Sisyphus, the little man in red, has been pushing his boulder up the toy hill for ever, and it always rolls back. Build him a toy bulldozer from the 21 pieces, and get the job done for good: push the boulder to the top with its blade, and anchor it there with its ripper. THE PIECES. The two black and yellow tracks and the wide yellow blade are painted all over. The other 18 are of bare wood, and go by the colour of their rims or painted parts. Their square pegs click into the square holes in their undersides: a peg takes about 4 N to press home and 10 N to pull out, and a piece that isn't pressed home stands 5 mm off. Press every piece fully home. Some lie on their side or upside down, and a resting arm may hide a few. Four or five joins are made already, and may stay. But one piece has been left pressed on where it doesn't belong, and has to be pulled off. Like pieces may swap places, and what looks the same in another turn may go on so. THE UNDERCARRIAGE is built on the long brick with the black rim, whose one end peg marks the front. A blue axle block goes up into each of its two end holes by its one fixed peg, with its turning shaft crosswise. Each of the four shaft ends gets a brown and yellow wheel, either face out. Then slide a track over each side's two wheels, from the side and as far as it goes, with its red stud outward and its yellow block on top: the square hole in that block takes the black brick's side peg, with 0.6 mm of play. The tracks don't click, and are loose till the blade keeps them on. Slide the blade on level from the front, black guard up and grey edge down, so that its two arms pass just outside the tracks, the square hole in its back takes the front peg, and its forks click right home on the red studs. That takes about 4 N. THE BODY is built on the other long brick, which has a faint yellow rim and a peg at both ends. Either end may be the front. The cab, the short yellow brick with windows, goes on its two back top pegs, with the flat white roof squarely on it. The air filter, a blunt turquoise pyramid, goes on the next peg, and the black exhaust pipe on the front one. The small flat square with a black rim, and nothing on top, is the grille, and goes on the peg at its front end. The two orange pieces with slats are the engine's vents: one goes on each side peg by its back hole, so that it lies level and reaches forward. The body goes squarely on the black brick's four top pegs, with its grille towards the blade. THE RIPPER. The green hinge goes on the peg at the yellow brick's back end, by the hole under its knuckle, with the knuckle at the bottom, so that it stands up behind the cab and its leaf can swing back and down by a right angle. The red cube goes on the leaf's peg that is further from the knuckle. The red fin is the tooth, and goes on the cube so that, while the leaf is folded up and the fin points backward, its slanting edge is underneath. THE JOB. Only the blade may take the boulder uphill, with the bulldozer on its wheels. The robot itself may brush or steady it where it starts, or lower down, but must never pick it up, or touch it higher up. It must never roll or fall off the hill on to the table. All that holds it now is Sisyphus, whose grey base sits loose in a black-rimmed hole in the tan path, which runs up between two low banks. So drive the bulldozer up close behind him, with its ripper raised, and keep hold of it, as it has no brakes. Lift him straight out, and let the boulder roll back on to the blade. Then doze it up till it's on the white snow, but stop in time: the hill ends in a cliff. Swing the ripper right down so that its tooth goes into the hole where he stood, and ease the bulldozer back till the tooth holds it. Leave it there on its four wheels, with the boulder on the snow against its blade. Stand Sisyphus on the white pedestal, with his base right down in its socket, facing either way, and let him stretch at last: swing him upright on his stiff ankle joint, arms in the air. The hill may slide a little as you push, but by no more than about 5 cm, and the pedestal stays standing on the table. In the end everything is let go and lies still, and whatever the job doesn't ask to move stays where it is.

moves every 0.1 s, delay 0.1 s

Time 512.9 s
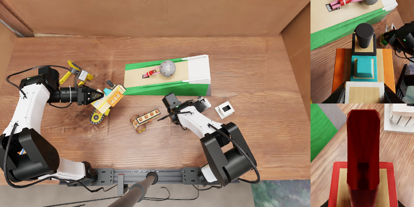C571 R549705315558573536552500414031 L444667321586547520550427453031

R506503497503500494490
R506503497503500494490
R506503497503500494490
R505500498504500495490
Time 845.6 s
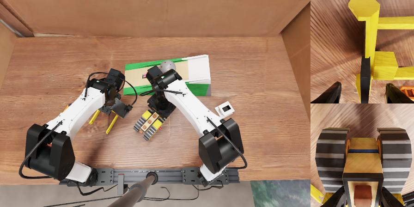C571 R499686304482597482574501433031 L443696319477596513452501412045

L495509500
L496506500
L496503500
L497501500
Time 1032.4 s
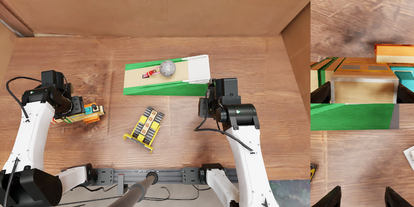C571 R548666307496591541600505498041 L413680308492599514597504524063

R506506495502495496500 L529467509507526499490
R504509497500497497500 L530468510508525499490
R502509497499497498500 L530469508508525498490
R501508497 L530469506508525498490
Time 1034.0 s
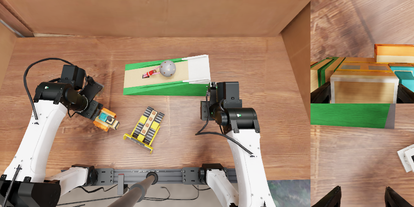C571 R550668306498591541600500503041 L434671306505599513589502454063

L516481506505509497490
L513483506505506497490
L511484506505504497490
L510485506505503497490
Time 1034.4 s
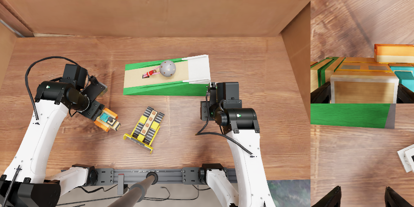C571 R550668306498591542600500503041 L436670306506599513585502448063

L510485506504502497490
L510485506504502497490
L509485506505502497490
L509485506505502497490
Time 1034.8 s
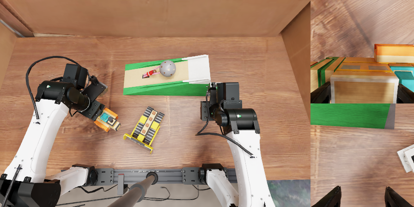C571 R550668306498591542600500503041 L437670307506599513585502447063

L509485506505502497490
L509484506505502497490
L509484506505502497490
L509485506505502497490
L509485506505502497490
L509484506505502497490
L517485509504509496490
L526485512503516496490
L533484513503522496490
L536484512503524495490
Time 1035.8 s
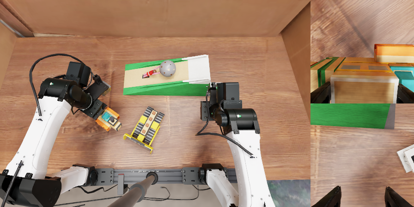C571 R550668306498591542600500503041 L440670308507599511580501440063

L537483510504525495490
L537482509505525495490
L537482507504525495490
L537482507504525494490
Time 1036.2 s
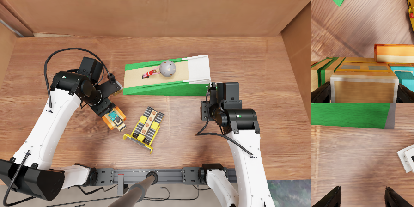C571 R550668306498591542600500503041 L449669311511599508563500423063

L538483506504525494490
L539483505504525494490
L540483503504526493490
L540484502504526493490
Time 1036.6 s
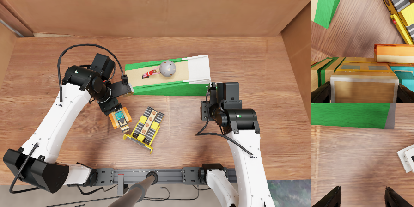C571 R550668306498591542600500503041 L458669312514599505543499410063

L541484500504526493490
L541484499503525493490
L541484498503525493490
L541485497503525492490
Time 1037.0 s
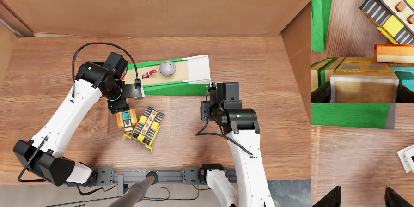C571 R550668306498591542600500503041 L468668312517599501519498402063

L541485495503525492490
L541485494503525492490
L542485492503526492490
L542486491503526491490
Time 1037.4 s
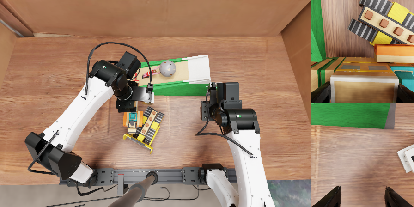C571 R550668306498591542600500503041 L478668311519598497494498400063

L541486490502525491490
L540486489502524491490
L538489489502522491490
L534491489502520492490
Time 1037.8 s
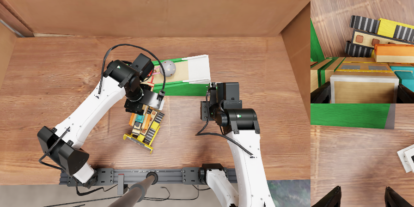C571 R550668306498591542600500503041 L488669309520598493470499405063

L527490491501514492490
L520493494501509493490
L516494495501506493490
L515497495501505494490
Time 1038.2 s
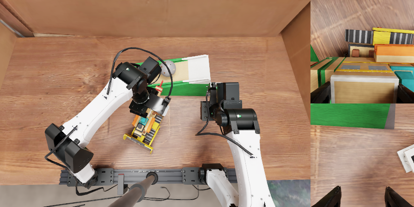C571 R550668306498591542600500503041 L492671307520597490458500409063

L512500493499504496490
L509502491498503497490
L508503492497502497490
L507503492497502498490
